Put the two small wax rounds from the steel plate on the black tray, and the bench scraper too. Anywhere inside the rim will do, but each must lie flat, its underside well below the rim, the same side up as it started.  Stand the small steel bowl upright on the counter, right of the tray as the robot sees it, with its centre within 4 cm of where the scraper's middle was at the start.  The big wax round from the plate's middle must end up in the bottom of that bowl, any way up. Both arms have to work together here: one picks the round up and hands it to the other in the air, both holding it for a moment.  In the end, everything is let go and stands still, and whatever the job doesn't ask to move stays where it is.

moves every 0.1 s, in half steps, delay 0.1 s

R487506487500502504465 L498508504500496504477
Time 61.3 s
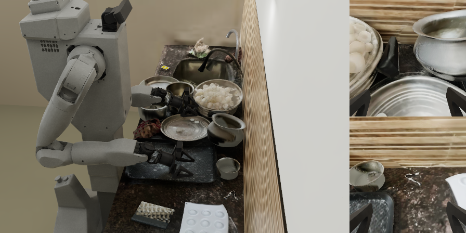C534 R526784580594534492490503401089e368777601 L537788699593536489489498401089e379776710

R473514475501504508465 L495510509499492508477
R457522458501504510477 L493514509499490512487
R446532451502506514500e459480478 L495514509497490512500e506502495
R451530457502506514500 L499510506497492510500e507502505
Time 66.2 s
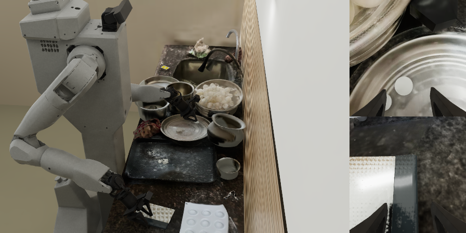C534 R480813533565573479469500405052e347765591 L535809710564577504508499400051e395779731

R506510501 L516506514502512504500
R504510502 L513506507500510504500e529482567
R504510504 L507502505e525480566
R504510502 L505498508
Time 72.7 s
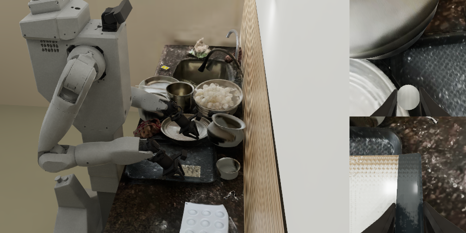C534 R517805589568573495494499400033e373779595 L536804659566574486480500402026e419782735

R549492563502492496500 L504512447500514502500
R544492556502492496500e545514471 L501514452502512502500
R531490527 L503506472502506500500
R522502516 L504514481
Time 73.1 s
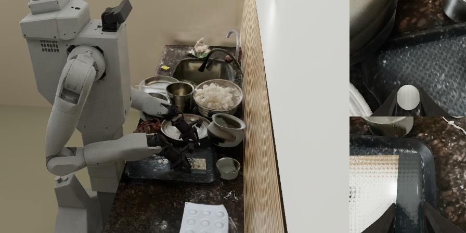C534 R525805601569573499499500400033e380782593 L536806650563575481471500404026e423782733

R518512516502498498500 L502526484
R516518518e514502482 L500532482500502500500
R516510518e512502479 L498524484e510500503
R513504509 L503514494
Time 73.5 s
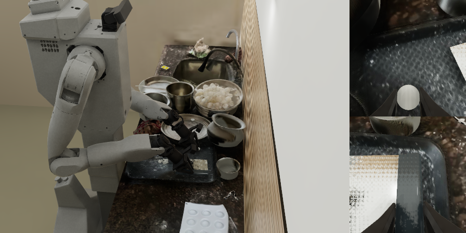C534 R527809604568573499499500400033e383782592 L536811646563575480470500405026e424782732

R510504499 L506508499
R506506499 L504510502
R506506501 L502510500
R504506502e501498474 L500510498
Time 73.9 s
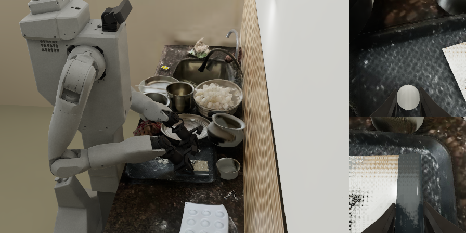C534 R528812604568573499499499400033e383782590 L536814645563575480470500405026e425782732

R504506502e503498470 L502510500
R506500501 L502506500
R506494499
R506492501502498496517 L502498502502500500515
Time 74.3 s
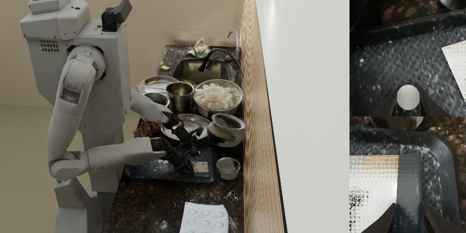C534 R528814604569573499500499400033e384782587 L536815645563575480470500405026e425782732

R504492502502498496517e504498477 L502498502502500500515
R504492502502500498512 L502498500500500498511e509498509
R502494502 Le507498509
R504494502
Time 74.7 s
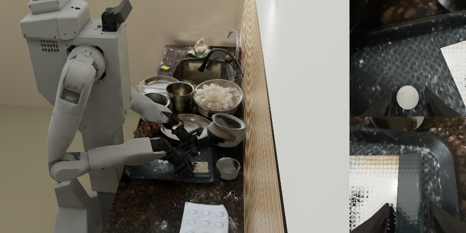C534 R528814604569572499500499400048e384782585 L536815644563575480469500405039e426782732

R502494504 L502500504
R502494504
R504492502
R504494504
R502494504
R502492504
R502494504
R502494504
R502494502
R504494502
R502494504
R502494504
R502494504
R502494504
R502494504
R502496502
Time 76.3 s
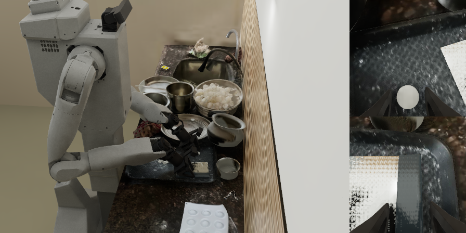C534 R528814604569572499500499400048e384782585 L536815644564574480469500405039e426782733

hold
hold
R502486500500500498500 L500478502
R502476500500500496500 L500458504
R502460502499500492500 L501432524500496500500
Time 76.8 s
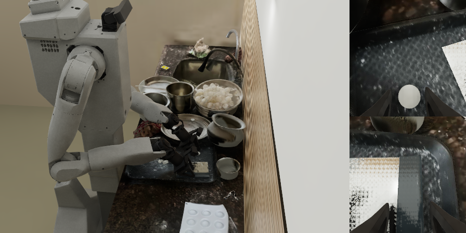C534 R528812604570571500500500400048e384782584 L536814645564575481470501405039e426782733

R502452502499500492500e499496476 L499418544498492500500
R513456505499496494491e515500470 L495446563498488498500
R521464510500492496491 L485484566498488500500
R531462509498494496495 L479506571500486502500
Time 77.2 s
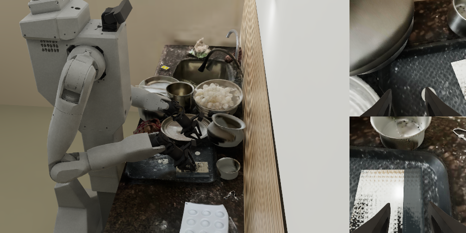C534 R530804606573568501501500400042e385782582 L538799655567573484476500403039e424782735

R519476506 L485508548500492502500
R523488512500494502500e539504472 L489502547500492500500
R532498519501492506500e556504464 L490498553498490498500e461494512
R544498517497488508500 L490496576500484498500e449492514
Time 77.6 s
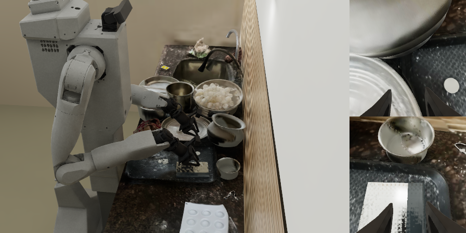C534 R534800609573568504505501400039e391783580 L536800666567573489483501401039e418780740

R536490498494496503500 L485508548502490502500
R533494507498494502500 L484508540500492502500
R532504517499492506500e561492447 L488504554498490500500
R540510520499490508500 L492500575498484498500
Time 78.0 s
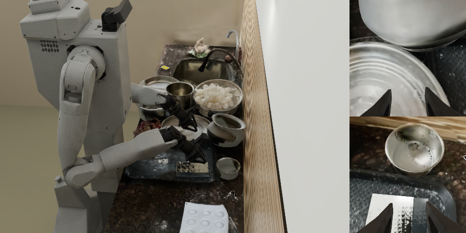C534 R541799612571571507509501400039e402783575 L535800677568573495492501400039e411779742

R538492494496494500500 L489506551500490500500e464492506
R540492494494496501500e559486453 L484512542500488504507e462500482
R538502514497492506500e571482446 L485510550498480504507
R540508520497488508500 L486510560497478506500
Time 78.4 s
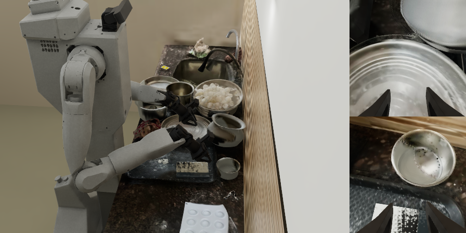C534 R547800615567573510514500401039e414782566 L534801690569572502502502400043e405777743

R557490504496492502500 L485516564497476506500
R557492504496492502500 L487516568497474506500e460510444
R544502515499490506500e575474464 L487518562499474506500e460512430
R537502510499492506500e567472465 L483522548497476508500
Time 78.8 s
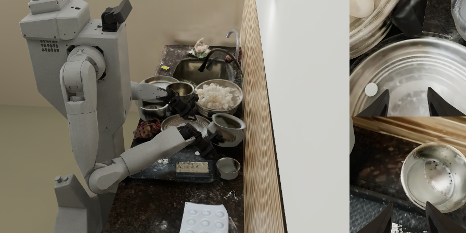C534 R556800619564576514521501402039e428778559 L533802705566574514520501402045e399778737

R536496498496496502500 L486522540495480509500
R532496497496498500500 L490520539497482506500
R521500504498496502500e539476474 L494514539500484504500e486508449
R513504507e538472464 L492514523498490502500e486508445
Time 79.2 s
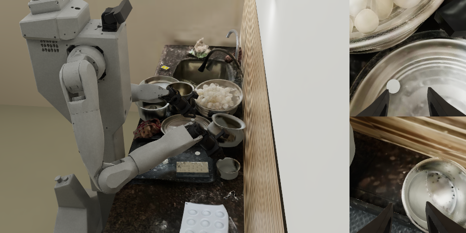C534 R562800620562577515524500403039e438774555 L532805714560577522533501406045e395780728

R512502503 L493518509496494502500
R522492483496502498500 L494520503
R513496495e531474469 L497518510
R508500499498498500500e534468460 L499514510e494502485
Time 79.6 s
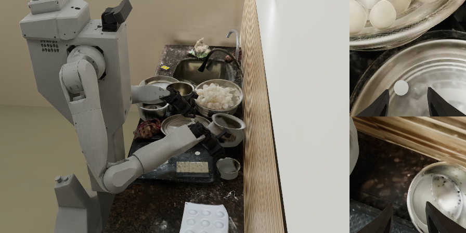C534 R564800622560578516526500403039e443771551 L531807716559577523536500407045e394781722

R512498495 L497514512e494502479
R522490482498500498500 L497516510
R511498493e527472473 L496516500498498502500
Re521476474 L496510500
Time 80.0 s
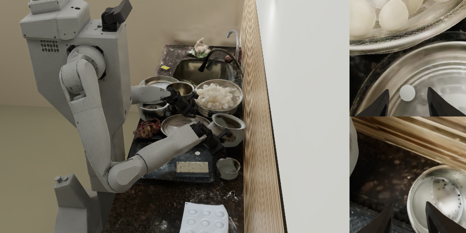C534 R565801622559579517527500404039e447767547 L532809719559577524537500407045e394781720

R503498492 L498504498
R510492483
R501502494
R500504498 L496502498
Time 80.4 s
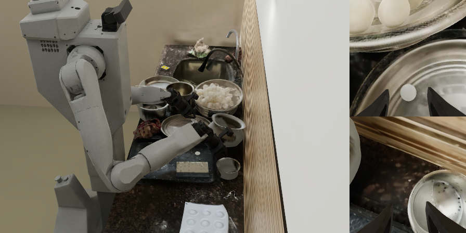C534 R566799622559578518528501404039e450764544 L532810719558578524537501407045e393781720

R498504498 L496502498
R498506498
R498506498
R498504498
R498504498
R500504498
R498504498
R498504498
R498504498
R498504498
R498504498
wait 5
L504506502500500500494
L506510503500500500494
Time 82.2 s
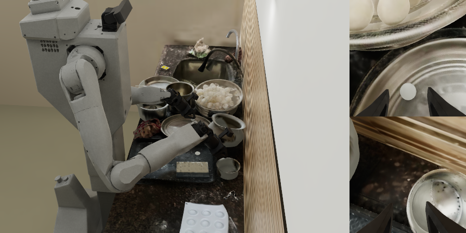C534 R566800622559579517528500404039e450764544 L532810719558578524537501407044e393781720

L506510503
L506510503
L508510503
L508506503e505504487
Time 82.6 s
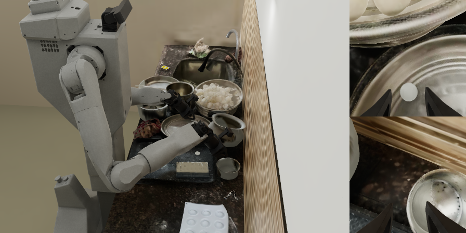C534 R566800622559579517528500404039e450764544 L531813719557578524538501407039e393781720

L508506501e502502486
L504510500
L502514498
L500512502
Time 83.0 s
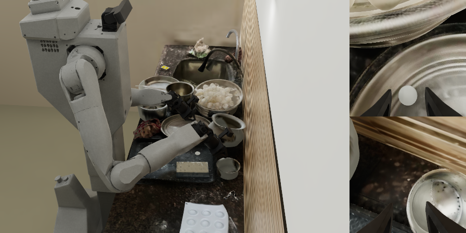C534 R566800622559579517528500404039e450764544 L532815719558578524537501407039e394781718

L502510502
L502510500
L500512500
L500500500
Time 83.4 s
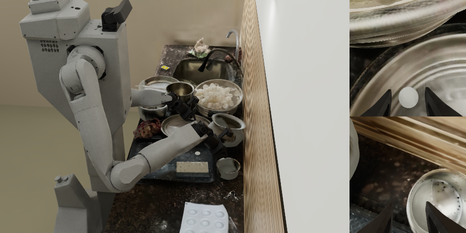C534 R566800622559579517528500404039e450764544 L533816719559577524538500408039e394781718

L500500500500500500500
hold
hold
L500502500500500500470
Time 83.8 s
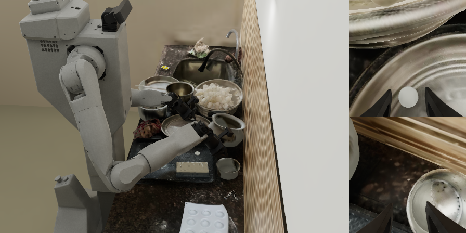C534 R566800622559579517528500404039e450764544 L533816719559577524538500407039e394781719

L500500500500500500470
L500500500500500500482
L500500500500500500488
L500500500500500500488
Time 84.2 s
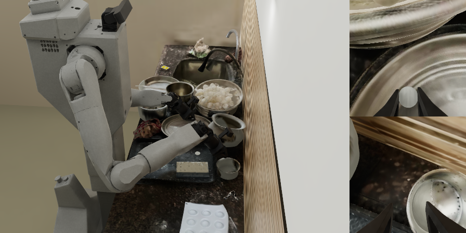C534 R566800622559579517528500404039e450764544 L533816720559577525538500408021e394781719

L500500500500500500488
R506516501 L500492498
R512530503 L500484496
R510542503e521486492 L501474494
R507538505e521482488 L503466490
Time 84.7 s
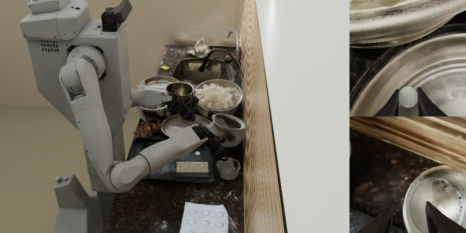C534 R566805621559579516527499404039e450764544 L532815719558577525538501408021e394781718

R508514503500500500486 L502458482
R513494493500502498486 L501456474e505506453
R508494495502502500466e516482484 L504458463500508496490e500504466
R504496500502500500475e518478482 L503466455498514496490
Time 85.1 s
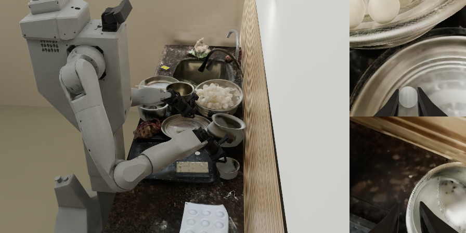C534 R566810623559579517528500404018e452762543 L532809716558578524538501407021e393782714

R508492495500500500489 L497476452500518496490
R506494497500500500492 L495482454502520496490
R498482502500500502492 L492490449504522496490
R498462502500500502492e516478482 L492492449504520496490
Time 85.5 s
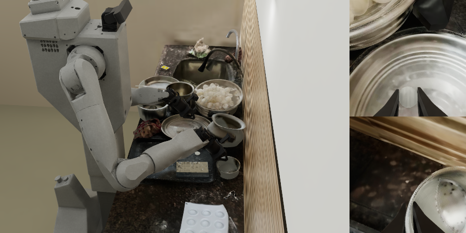C534 R568808622560578516527499404008e455759540 L531804705563576516526499403021e393781715

R487442495e511470469 L495490452502518496490
R484426482502502498493 L495490454502518496490
R486436481 L497492468502512496490
R469470471500506498493 L497494472502512496490
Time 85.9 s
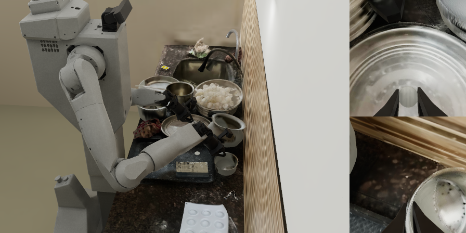C534 R565798620560579516526500404007e455755536 L530803695566575509513500401021e392780720

R450494461500508502493e465478454 L497494468502512498490
R435506457500508502493e456474444 L496492464502514498490
R440502448500508500493 L498492464502514496490e512496537
R448492445500510498493 L498494464502514496490e515496543
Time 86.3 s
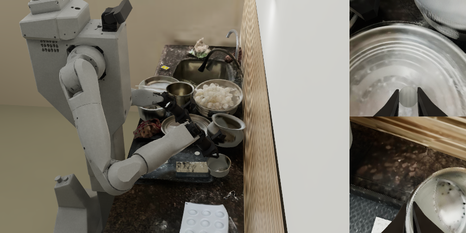C534 R555797614560579513522500402007e448752528 L529803689567574504505500400021e392780724

R444496450500510500493 L501494468502514496490
R441502452500508502493 L501492470502512498490
R439500452500508500493 L500494464500512498490
R442498450500510500493 L497496458500510500490
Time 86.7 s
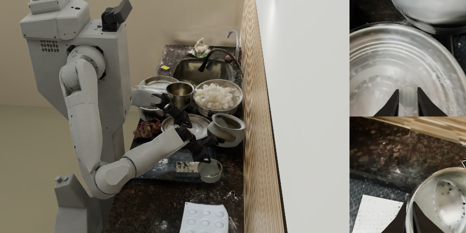C534 R545797604561579510516500401007e438748520 L528803682568573498496501400021e394779730

R442498448500510500493 L500496462500510500490
R440498450500510500493 L502496464500510500490e526502517
R440498450500510500493e438472466 L500498464500510500490e529502523
R440500450500508500493e438470468 L500500464502510500490
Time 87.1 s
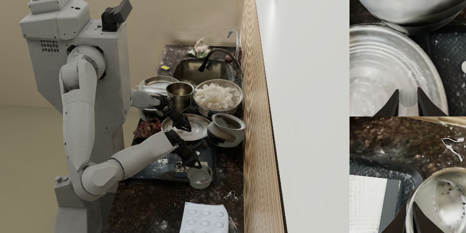C534 R534797595562578505509500400007e428742512 L526802673567573492489499401021e397780730

R437504453500508502493 L502500466502510498490
R436504451498508502493 L500500464502510500490
R439502452500510500493 L500500462500510500490
R442496450500510500493 L500498464500510500490e527502509
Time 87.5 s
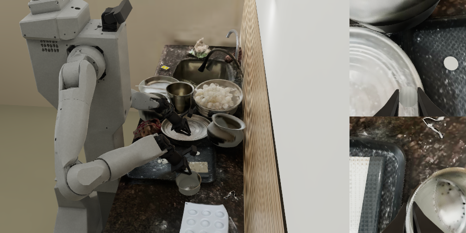C534 R522798585562579502503500400007e417734506 L526803666567574488482500402021e401780732

R442496450500508500493 L500500464500510500490e530502515
R440500450500508500493 L500500464502512500490
R440500450500508500493e459436472 L503502468502510500490
R442498452500508502493e463436476 L502500464500510500490
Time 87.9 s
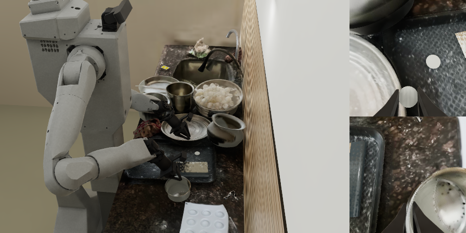C534 R511798576562578498496500400007e409722499 L525804659565574484475500403021e405781733

R437500453500510502493 L500506462500510500490
R430504451498510502493 L500510464502512500490
R437502453498508502493 L501510468502512500490e538500520
R443508454500506500493 L501518472500508500490e536498518
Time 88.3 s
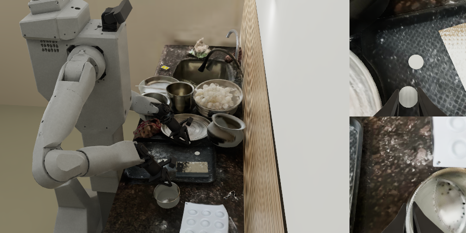C534 R500798566562578493489500401007e403709495 L524806651563575479468500405021e409781733

R447514457500508500493 L506524481
R458514468498506502493 L507522489
R474516481 L503518490
R482520486 L499518488e515498510
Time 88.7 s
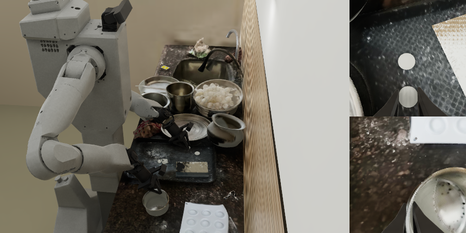C534 R490801559561579490485499401007e401699492 L524810648562575478466500406021e413781735

R487520489 L503516494e518498514
R487518489 L506510499
R491514493 L507508505
R498512496 L504506502
